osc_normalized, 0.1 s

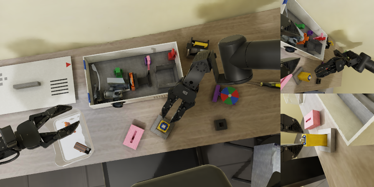R 245 -83 114, -55 45 -70, -64 -77 1, 25. L 291 231 232, 32 -88 -35, -94 -34 0, 48. Camera 202 34 990, 16 -3 -99, -16 -99 0

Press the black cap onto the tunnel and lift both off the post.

[0.019, -0.033, 0.027, -0.052, 0.011, -0.077, -0.03, 0.000, 0.000, 0.000, 0.000, 0.000, 0.000, 0.11]
